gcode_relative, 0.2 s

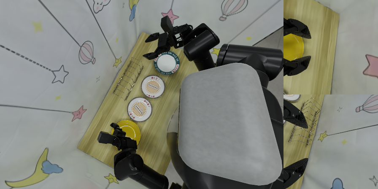R 373 -321 218, 77 26 -59, 28 -96 -6, 92. L 371 209 52, 61 6 -79, 10 -100 0, 56. Camera 216 43 862, 7 -17 -98, -91 -42 0

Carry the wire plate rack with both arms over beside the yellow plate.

T1 G91 G1 X-0.9 Y-1.0 Z-2.0 A0.2 B0.1 C-0.1 S92.4
T2 G91 G1 X-1.6 Y-2.8 Z-1.7 A-0.2 B0.1 C-0.2 S56.5
